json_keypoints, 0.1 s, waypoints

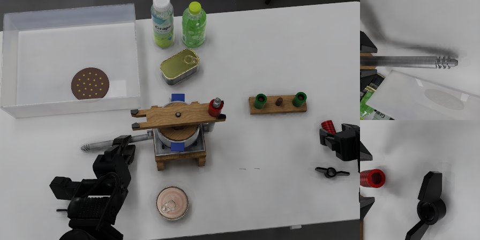R 526 -374 37, 55 12 -83, -20 98 0, 51. L 508 134 46, 81 -26 -53, 58 23 78, 24. Camera 217 14 1034, 33 -1 -94, -3 -100 0
{"right": {"points": [460.5, -387.4, 136.2, 533.3, -408.3, 36.6, 519.2, -338.8, 37.0]}, "left": {"points": [410.5, 164.8, 109.2, 520.6, 139.1, 63.3, 494.8, 128.8, 28.6]}}

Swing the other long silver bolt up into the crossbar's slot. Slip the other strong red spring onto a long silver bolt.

{"right": {"points": [465.9, -386.9, 120.0, 538.8, -408.6, 20.4, 524.6, -337.7, 20.8]}, "left": {"points": [425.2, 161.0, 100.3, 534.9, 135.3, 53.6, 509.5, 125.8, 19.4]}}
